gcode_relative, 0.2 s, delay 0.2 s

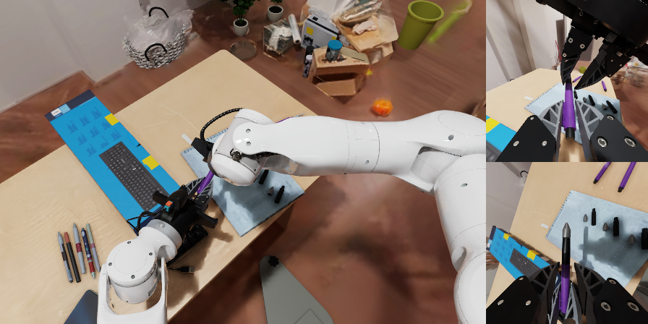R 477 -183 144, 47 -6 -88, -81 -43 -41, 27. L 467 -147 131, 40 -87 -28, -91 -42 0, 16. Camera 155 2 763, 40 -34 -85, -64 -77 0

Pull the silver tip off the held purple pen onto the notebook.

T1 G91 G1 X12.6 Y-22.7 Z0.9 A1.5 B7.7 C0.7 S27.8
T2 G91 G1 X0.0 Y0.0 Z0.0 A0.0 B0.0 C0.0 S0.0
